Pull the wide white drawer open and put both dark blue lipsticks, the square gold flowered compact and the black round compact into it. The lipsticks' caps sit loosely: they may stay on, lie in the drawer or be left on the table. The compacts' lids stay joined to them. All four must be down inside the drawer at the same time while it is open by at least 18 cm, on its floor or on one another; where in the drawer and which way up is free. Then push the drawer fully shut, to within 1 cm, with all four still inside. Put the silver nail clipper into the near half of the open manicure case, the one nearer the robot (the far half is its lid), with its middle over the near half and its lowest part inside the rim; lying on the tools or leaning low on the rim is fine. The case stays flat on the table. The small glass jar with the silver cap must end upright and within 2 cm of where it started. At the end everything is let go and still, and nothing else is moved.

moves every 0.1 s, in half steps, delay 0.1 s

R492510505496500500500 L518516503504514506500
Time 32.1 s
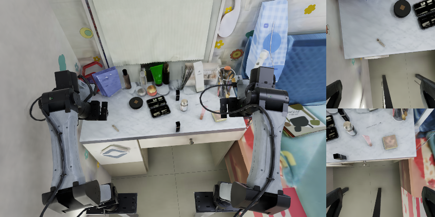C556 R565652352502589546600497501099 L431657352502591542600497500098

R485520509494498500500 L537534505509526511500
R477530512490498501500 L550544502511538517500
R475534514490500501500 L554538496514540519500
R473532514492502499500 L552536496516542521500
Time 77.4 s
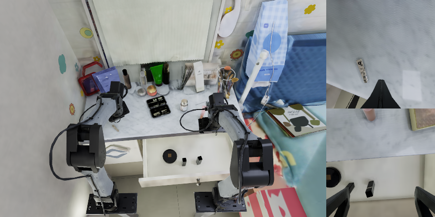C556 R554711361505598522600495501081 L438710381486594531586497550000

R552474554515494517506 L572522524488562501500
R551472556517494517500 L574522526490562501500
R549472562521492516500 L576524524490562501500
R547470569523492518500 L576524522490562501500
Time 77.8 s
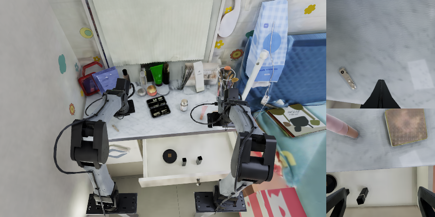C556 R565709369499597526600501500089 L449710387495595532598498522000

R540470575527490518500 L578526522490562501500
R532468580531490518500 L578528522490562503500
R519470585533488517500 L580530522490562501500
R509470586534486519500 L580532520490564501500
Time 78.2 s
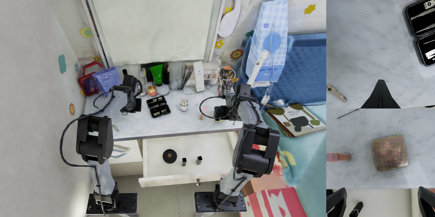C556 R572708378493593536600506502089 L458710390502595531600498498000

R498490578529486518500 L578534520492564501500
R491508569527488516500 L578534518492564501500
R491532543517492513500 L578534518494562500500
R493552517509494511500 L577534516494562498500
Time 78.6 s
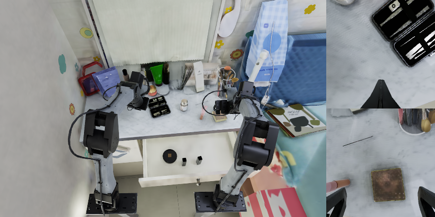C556 R573708392486585551599510510089 L470711395511596527594498467000

R492546497501496510500 L575530516496562498500
R493528492497498510500 L575528514496564498500
R498504500501498508500 L575528514498564498500
R500496502502498506500 L575528514498564498500
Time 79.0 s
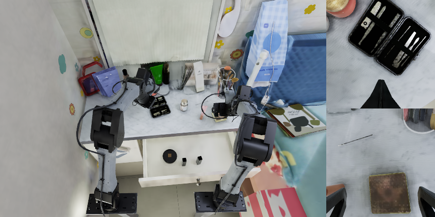C556 R572715393483584551599512511089 L479711399518596523582498443000

R500498502502498506500 L573536510498564498500
R500498502502498506500 L573544510500564496500
R500498502502498506500 L560560503498552496500
R500498502502500506500 L548568496496540498500
